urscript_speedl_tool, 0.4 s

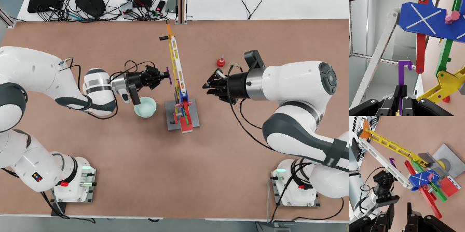R 101 631 357, -60 72 34, 56 69 -45, 26. L -57 787 520, 98 0 21, 4 98 -20, 8. Camera 1060, -2 93 38, 100 3 0

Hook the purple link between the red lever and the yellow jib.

speedl(in_tool([0.000, 0.000, 0.000, 0.00, 0.00, 0.00]), a=5) # right
rq_move(181) # right
speedl(in_tool([0.000, -0.001, 0.000, -0.01, -0.02, 0.01]), a=5) # left
rq_move(255) # left
